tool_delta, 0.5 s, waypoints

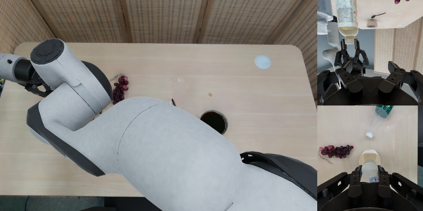R -223 689 239, -1 100 -4, -20 -4 -98, 35. L -305 645 333, 98 4 -22, 22 0 98, 85. Camera 894, 0 94 35, 100 0 0

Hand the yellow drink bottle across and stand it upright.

R506496524504501500465 L500500498500498500501
